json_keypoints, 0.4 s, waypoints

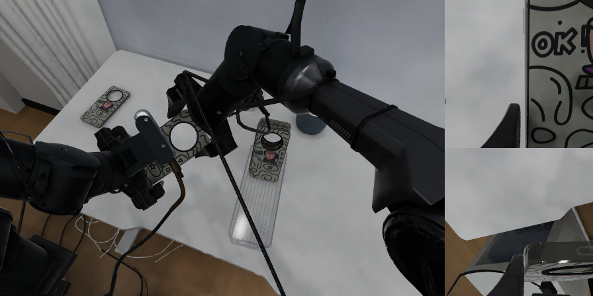R 280 117 303, -6 49 -87, -49 -77 -40, 80. L 215 182 256, 56 6 -82, -50 -77 -40, 85. Camera 19 -41 713, 51 19 -84, 34 -94 0
{"right": {"points": [287.5, 58.4, 407.4, 304.6, 155.6, 322.9, 255.3, 78.5, 283.1]}, "left": {"points": [147.3, 175.1, 355.0, 189.1, 141.8, 235.4, 241.2, 222.5, 276.9]}}

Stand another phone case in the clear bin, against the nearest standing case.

{"right": {"points": [287.7, 58.4, 406.8, 302.6, 151.9, 320.4, 258.5, 82.4, 284.3]}, "left": {"points": [145.2, 174.4, 356.4, 183.5, 135.8, 234.2, 242.4, 227.1, 281.1]}}
